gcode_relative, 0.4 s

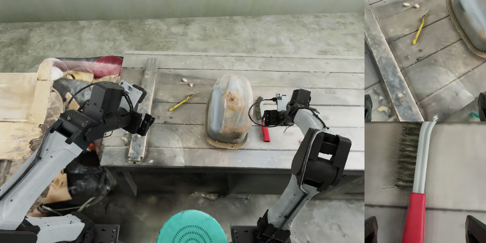R 474 -432 78, 54 7 -84, 6 -100 -4, 78. L 327 124 296, 66 -37 -66, -49 -87 0, 98. Camera -83 -7 846, 57 -2 -82, 0 -100 2

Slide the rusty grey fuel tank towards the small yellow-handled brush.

T1 G91 G1 X52.0 Y4.2 Z-5.6 A0.7 B-9.9 C3.5 S92.4
T2 G91 G1 X0.0 Y0.0 Z0.0 A0.0 B0.0 C0.0 S98.2
